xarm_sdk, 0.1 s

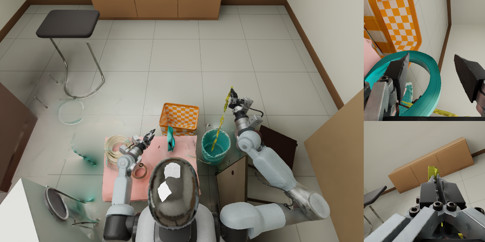R 616 -274 976, 99 14 5, 15 -88 -45, 3. L 564 167 617, 84 -41 -34, 27 -23 94, 50. Camera -87 -21 1756, 55 0 -84, 1 -100 0
right.set_servo_cartesian([616.4, -273.8, 975.5, -83.4, -62.9, -87.9])
right.set_gripper_position(26)
left.set_servo_cartesian([564.0, 166.8, 617.5, 110.2, -4.9, 62.1])
left.set_gripper_position(463)

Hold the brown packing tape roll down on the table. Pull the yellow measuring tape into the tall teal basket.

right.set_servo_cartesian([615.9, -271.8, 908.8, -93.4, -60.8, -80.0])
right.set_gripper_position(0)
left.set_servo_cartesian([576.2, 146.1, 615.6, 111.0, 6.4, 56.3])
left.set_gripper_position(465)
